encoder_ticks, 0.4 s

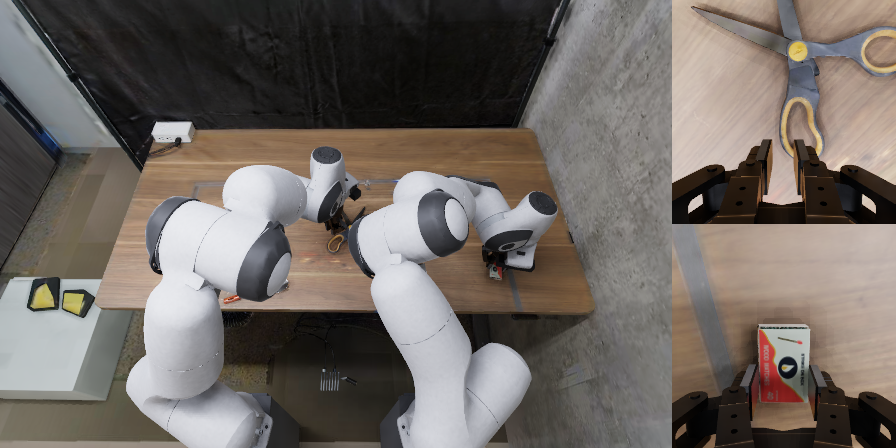R joints 42 50 -65 -133 70 133 72, 426 -487 29, 0 -1 -100, 20 98 0, 34. L joints -30 23 6 -121 -4 144 -21, 528 12 83, 0 0 -100, -71 -70 1, 16. Camera -97 -27 1106, 53 2 -85, 1 -100 -2
2522,2615,1307,531,2848,3560,2866,34,1707,2313,2112,671,2002,3687,1808,16

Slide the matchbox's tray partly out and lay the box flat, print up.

2575,2569,1230,513,2773,3534,2901,0,1707,2313,2112,671,2002,3687,1808,17
